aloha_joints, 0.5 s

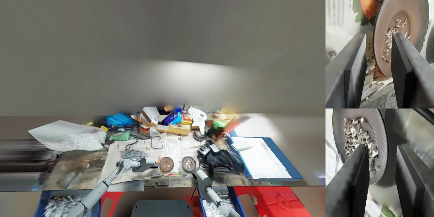R joints 90 -90 -90 -77 42 18 38, 407 -238 42, 70 21 -68, -66 -19 -73, 20. L joints -102 -96 117 -77 -36 49 -22, 459 41 41, 19 -70 -69, 18 -66 73, 19. Base. Camera 168 0 971, 70 0 -71, 0 -100 0
[-1.788, -1.676, 2.048, -1.343, -0.635, 0.847, -0.382, 0.21, 1.572, -1.567, -1.565, -1.342, 0.734, 0.322, 0.668, 0.22, 0.000, 0.000, 0.000]

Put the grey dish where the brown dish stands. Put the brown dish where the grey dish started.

[-1.824, -1.680, 2.090, -1.245, -0.671, 0.769, -0.368, 0.14, 1.637, -1.563, -1.588, -1.249, 0.748, 0.290, 0.664, 0.15, 0.000, 0.000, 0.000]
